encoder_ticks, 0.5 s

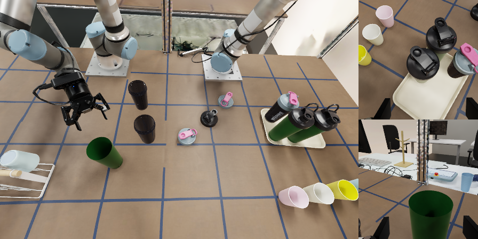R joints 65 -85 121 -9 37 -202, 561 -256 212, 83 49 -27, 51 -86 0, 88. L joints -28 -109 -64 -112 68 125, 465 763 362, 22 -40 -89, -86 -50 1, 88. Camera 819 15 709, -50 7 -86, 2 100 6
2786,1077,3421,1945,2469,-246,88,1734,809,1318,775,2826,3473,88

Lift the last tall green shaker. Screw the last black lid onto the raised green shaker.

2895,1306,3343,1741,2568,-178,88,1734,809,1318,775,2826,3473,88
